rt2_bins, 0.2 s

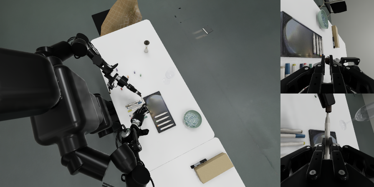R 358 -108 124, 61 55 -57, 75 -18 64, 11. L 356 -20 150, 51 -82 -27, -9 -36 93, 12. Camera 266 -243 1012, 11 25 -96, 91 -41 0

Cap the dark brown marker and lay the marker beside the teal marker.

0 128 128 128 128 128 128 243 129 127 127 128 128 128 255
